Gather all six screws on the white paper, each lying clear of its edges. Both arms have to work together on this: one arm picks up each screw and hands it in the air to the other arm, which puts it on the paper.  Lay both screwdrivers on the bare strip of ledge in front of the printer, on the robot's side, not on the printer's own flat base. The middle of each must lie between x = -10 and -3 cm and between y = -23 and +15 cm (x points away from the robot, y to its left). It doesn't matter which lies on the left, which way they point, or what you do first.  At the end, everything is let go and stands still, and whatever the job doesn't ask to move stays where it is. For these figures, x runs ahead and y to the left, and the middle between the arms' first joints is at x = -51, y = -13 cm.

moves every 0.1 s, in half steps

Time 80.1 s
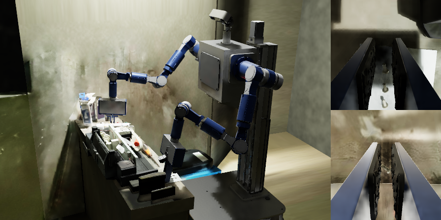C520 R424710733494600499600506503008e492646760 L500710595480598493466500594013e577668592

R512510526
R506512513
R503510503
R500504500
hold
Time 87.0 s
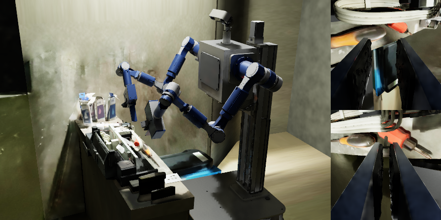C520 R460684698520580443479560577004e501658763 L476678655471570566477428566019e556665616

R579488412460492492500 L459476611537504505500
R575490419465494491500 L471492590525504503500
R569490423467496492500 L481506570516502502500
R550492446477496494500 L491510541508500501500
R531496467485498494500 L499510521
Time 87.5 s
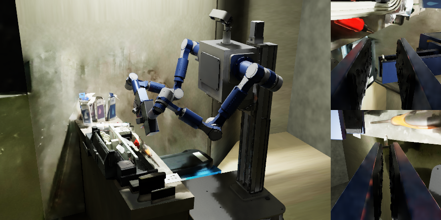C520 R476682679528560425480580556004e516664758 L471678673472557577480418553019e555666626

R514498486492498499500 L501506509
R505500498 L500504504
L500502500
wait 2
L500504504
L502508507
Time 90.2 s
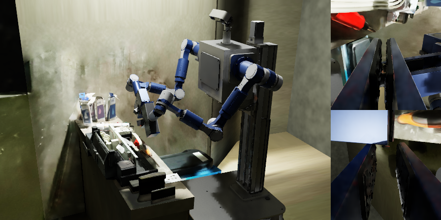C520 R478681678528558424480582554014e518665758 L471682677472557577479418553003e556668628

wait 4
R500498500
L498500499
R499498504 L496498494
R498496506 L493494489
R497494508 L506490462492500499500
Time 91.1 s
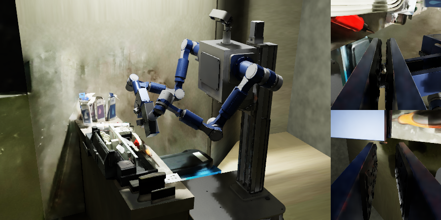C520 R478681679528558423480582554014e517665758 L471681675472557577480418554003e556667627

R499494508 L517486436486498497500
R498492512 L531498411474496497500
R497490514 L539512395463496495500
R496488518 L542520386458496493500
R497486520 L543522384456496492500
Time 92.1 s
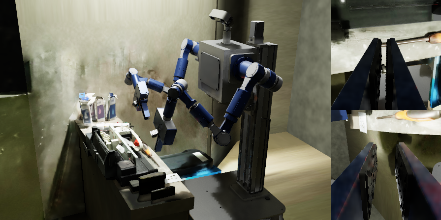C520 R476674689528558423480582554014e514665760 L491688620477595520469473591003e561663602

R493484530 L539524395460496494500
R495486526 L530536419470496495500
R497488520 L522548440476496495500
R498490516 L517554459484498496500
R497492514 L513554471488500498500
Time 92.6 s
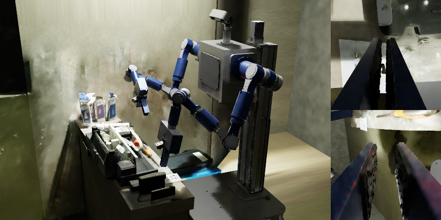C520 R475671695528558423480582554014e512665762 L497699603480598497466496594003e568665595

R497494509 L509542482492500499500
R498496506 L504528489494500500500
L502512494
L501504496
hold
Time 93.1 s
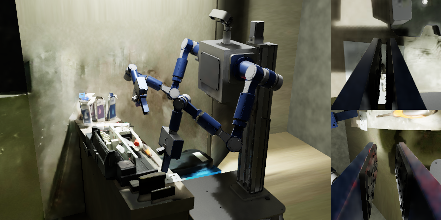C520 R475671696528558423480582554014e511665762 L498703601480598493466500594003e572667594

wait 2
L500504500
L500508500
L500516500501498498500
L500522500
L500520500
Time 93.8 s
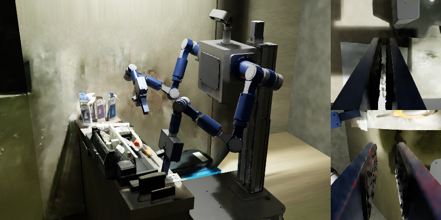C520 R475671696528558423480582554014e511665762 L498707600481598493465500594003e573668595

L500518500
L500514500
L501508498
L500502500
hold
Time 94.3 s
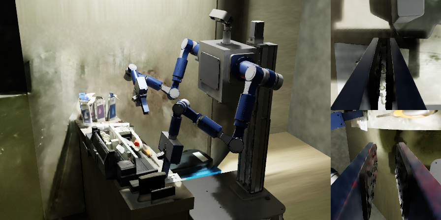C520 R474671696528558423480582554014e511665762 L498709600481598493465500594003e574669595

hold
hold
L500500500502500501514
L500500500502500501509
hold
hold
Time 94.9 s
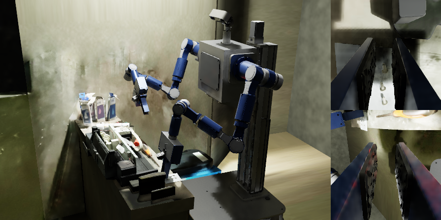C520 R474671696528558423480582554014e511665762 L498709600480598493465499594013e574669595

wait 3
L500496500
L501490498
L505472498499500504500
L511458500498500506500
L518444498496500511508
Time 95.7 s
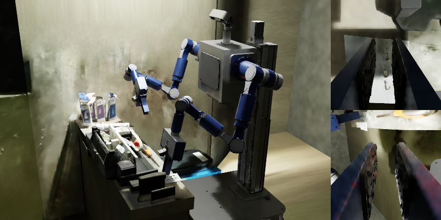C520 R474671696528558423480582554014e511665762 L500703600478597493466499594015e574668594

L522432498494500515508
L523430496494500517536
L520432497494500517533
L514452497496500511519
L509470499498500506507
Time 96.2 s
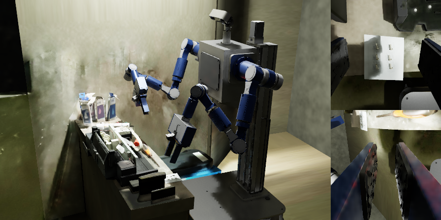C520 R474671696528558423480582554014e511665762 L505687600465593489466499594059e576668592

L504486500
L503496499
hold
hold
hold
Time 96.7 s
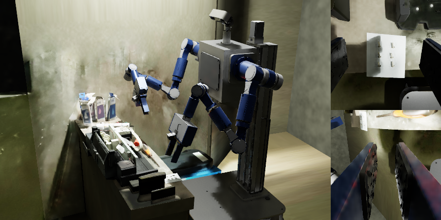C520 R474671696528558423480582554014e511665762 L505687600465593488466499594060e576668592

hold
hold
hold
hold
hold
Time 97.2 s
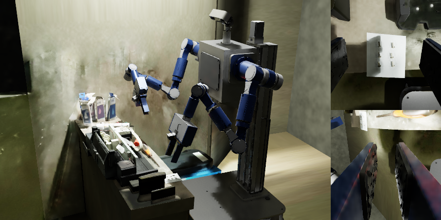C520 R474671696528558423480582554014e511665762 L505687599465593488466499594060e576668592

hold
hold
hold
hold
hold
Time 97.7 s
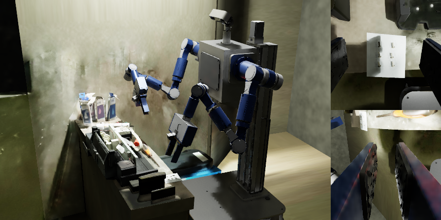C520 R474671696528558423480582554014e511665762 L505687599465593488466499594060e576668592

done
